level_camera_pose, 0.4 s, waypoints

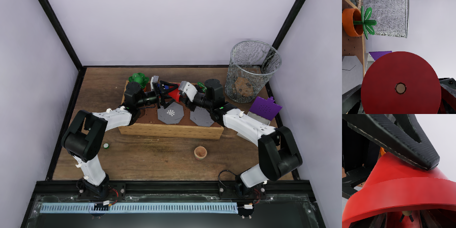R 35 714 547, -77 33 55, 44 -35 83, 30. L 17 700 545, 96 1 29, 1 -100 0, 75. Camera 938, 0 85 53, 100 0 0
R509679387423533555544465583030 L504675386596501529501400500075

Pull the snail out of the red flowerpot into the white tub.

R508677387423532555544465582017 L504675386596500530500400499056
